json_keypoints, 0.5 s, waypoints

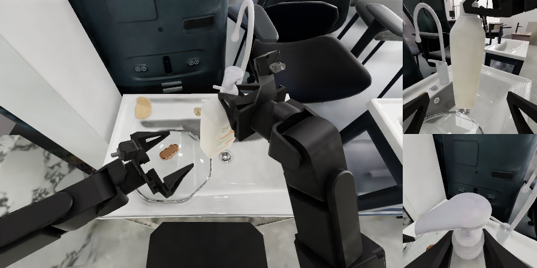R 471 -29 299, 81 52 -28, 54 -84 0, 35. L 394 84 197, 59 -81 -8, -81 -59 1, 100. Base. Camera 217 26 568, 51 0 -86, 0 -100 0
{"right": {"points": [373.9, -92.0, 332.4, 455.7, -6.2, 299.1, 485.8, -52.7, 299.2]}, "left": {"points": [323.6, 180.8, 206.3, 345.6, 48.8, 197.3, 442.4, 119.3, 196.3]}, "base": [0.0, 0.0, 0.000]}

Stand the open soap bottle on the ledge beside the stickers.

{"right": {"points": [373.7, -92.0, 332.9, 465.2, -21.1, 300.1, 476.1, -37.9, 300.2]}, "left": {"points": [379.7, 103.3, 201.2, 405.4, -28.1, 193.8, 500.4, 45.0, 196.9]}, "base": [0.0, 0.0, 0.001]}
